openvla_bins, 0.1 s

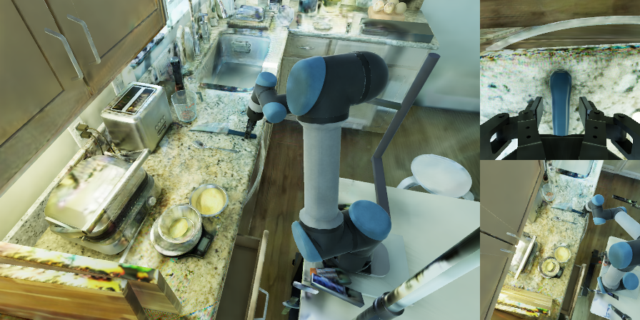R 38 -125 1232, -22 60 77, -27 72 -64, 42. Camera 873, 0 -66 -75

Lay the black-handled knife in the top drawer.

128 128 128 128 128 128 128
